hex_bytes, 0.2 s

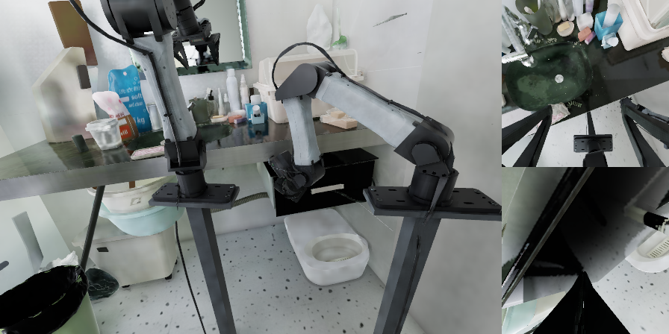R 95 440 712, -5 60 80, 74 56 -37, 0. L -151 -27 731, 10 89 45, 98 -1 -20, 98. Camera 539, -4 42 91, 100 10 0

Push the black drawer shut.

7FC7FF7FB7FC8037F9FFF800800800800800800000
